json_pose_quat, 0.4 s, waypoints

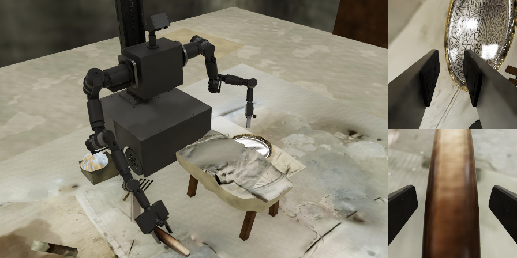R 592 -422 24, 61 10 -78, 16 -99 0, 75. L 268 587 71, 42 -45 -79, 53 -58 61, 24. Camera 1510 -1046 1425, -62 55 -56, 67 75 0
{"right": {"position": [0.592, -0.422, 0.024], "rotation": [0.026, -0.942, -0.076, -0.327], "gripper": 0.075}, "left": {"position": [0.268, 0.587, 0.071], "rotation": [0.301, 0.882, 0.342, 0.119], "gripper": 0.024}}

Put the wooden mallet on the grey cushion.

{"right": {"position": [0.591, -0.422, 0.023], "rotation": [0.026, -0.943, -0.070, -0.324], "gripper": 0.012}, "left": {"position": [0.268, 0.586, 0.071], "rotation": [0.296, 0.883, 0.346, 0.116]}}
